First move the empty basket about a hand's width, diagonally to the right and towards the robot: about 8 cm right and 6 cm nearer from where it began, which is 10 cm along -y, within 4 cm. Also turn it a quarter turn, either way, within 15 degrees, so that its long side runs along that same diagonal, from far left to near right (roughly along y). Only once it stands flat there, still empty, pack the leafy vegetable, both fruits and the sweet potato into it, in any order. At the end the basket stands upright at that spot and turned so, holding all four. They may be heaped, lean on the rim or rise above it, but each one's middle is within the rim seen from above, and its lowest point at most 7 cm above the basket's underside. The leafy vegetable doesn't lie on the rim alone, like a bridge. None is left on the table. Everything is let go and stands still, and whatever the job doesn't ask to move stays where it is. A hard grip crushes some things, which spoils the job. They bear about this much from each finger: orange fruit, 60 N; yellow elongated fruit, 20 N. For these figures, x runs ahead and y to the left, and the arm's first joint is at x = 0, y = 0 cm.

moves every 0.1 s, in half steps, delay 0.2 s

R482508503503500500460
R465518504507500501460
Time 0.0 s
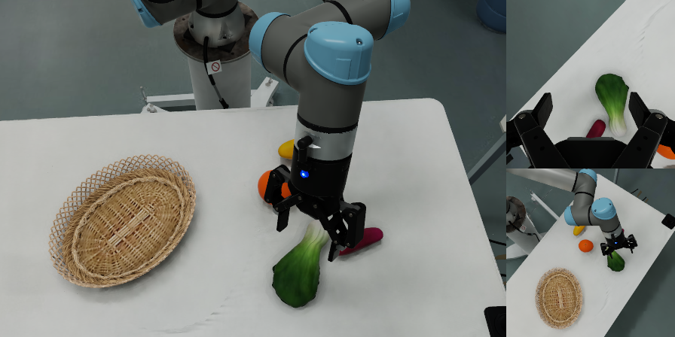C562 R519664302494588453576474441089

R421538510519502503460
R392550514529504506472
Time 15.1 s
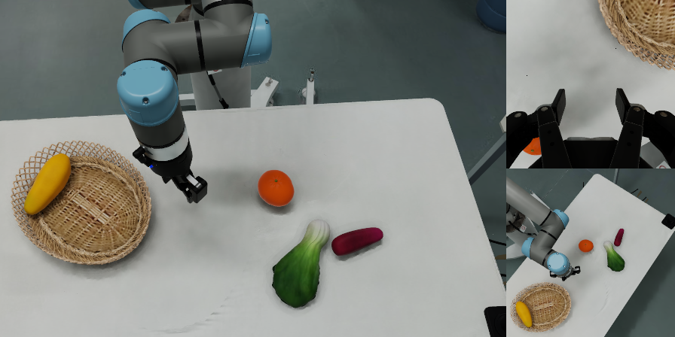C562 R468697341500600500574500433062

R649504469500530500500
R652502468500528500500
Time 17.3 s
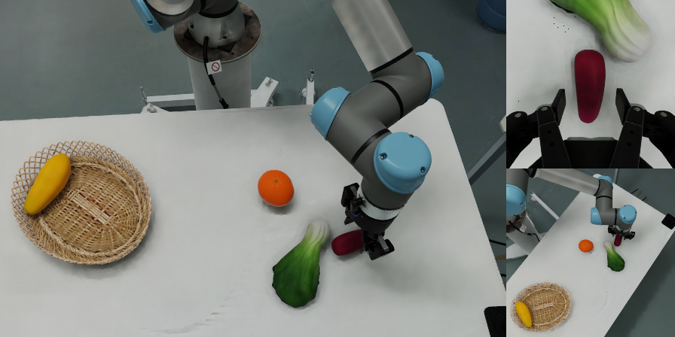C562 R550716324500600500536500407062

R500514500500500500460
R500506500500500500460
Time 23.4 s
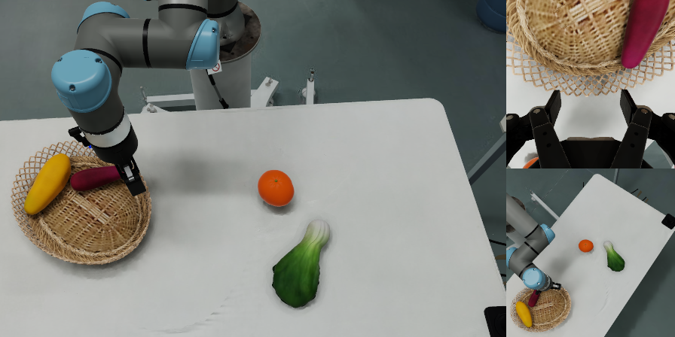C562 R443701350500600501548501412072

R647494459500466500500
R647498459501466498500
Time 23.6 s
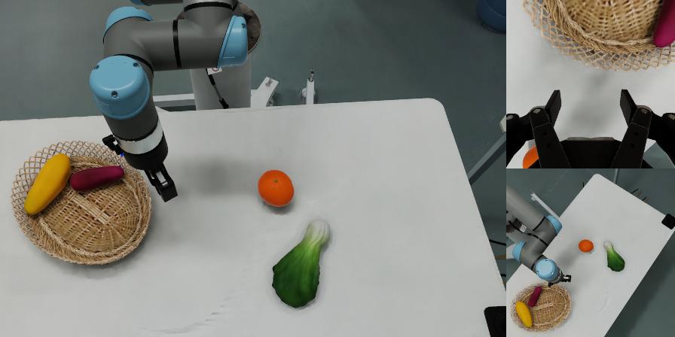C562 R460700345499600500558500419072

R648500457500466500500
R647502459500466500500
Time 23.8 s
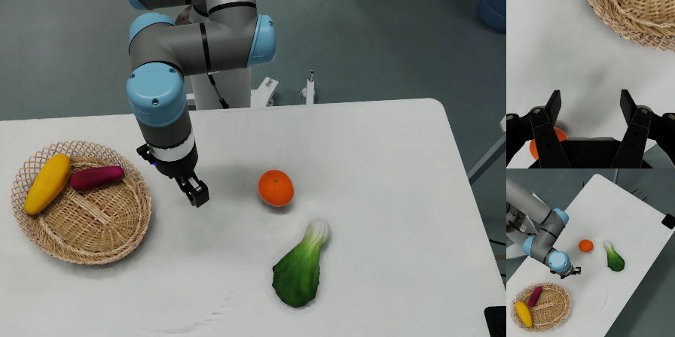C562 R470699342500600500565500424072

R648506460500468500500
R647508462500468500500
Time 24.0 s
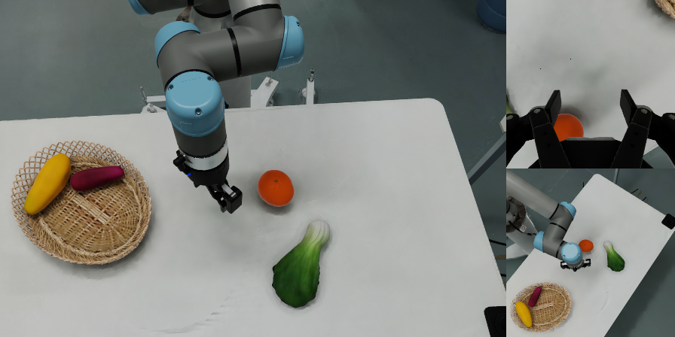C562 R483699338500600500573500431072

R647514459500472500500
R647518459502474501500
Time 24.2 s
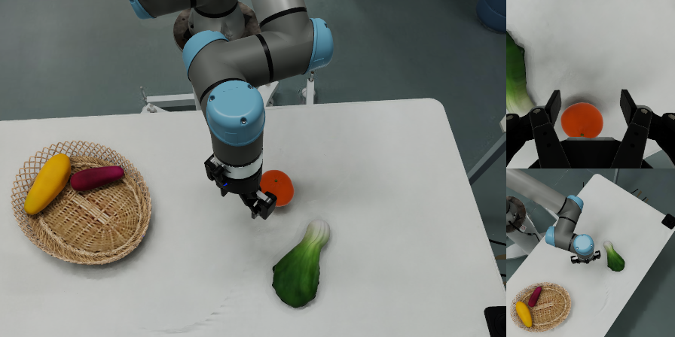C562 R497699334500600500580500439072

R633530463502480501500
R619538470502484501500
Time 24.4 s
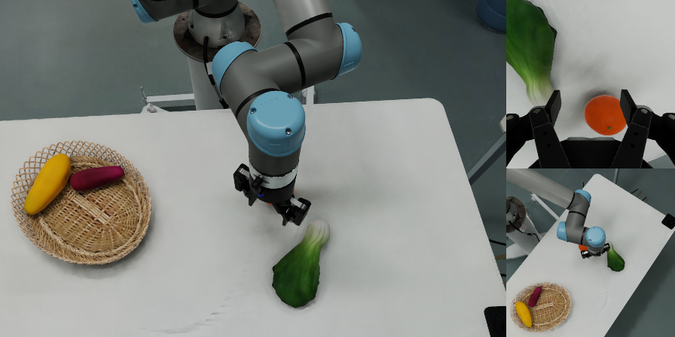C562 R510700331500600500585500447072

R576542481500492500500
R543538489
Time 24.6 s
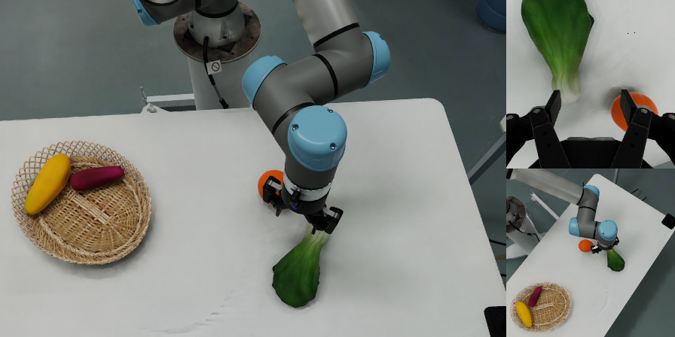C562 R523703327500600500588500452072

R511524496
R504512501
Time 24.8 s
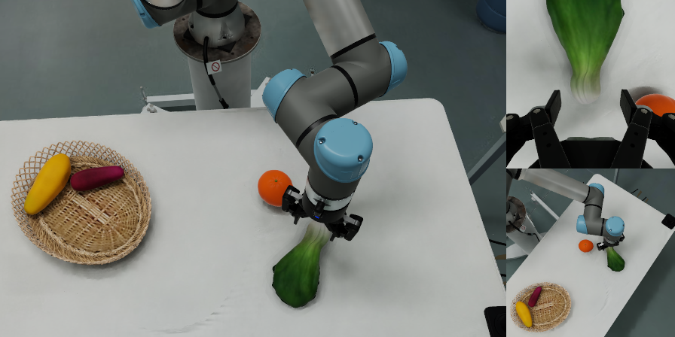C562 R529706325500600500589500455072

hold
hold
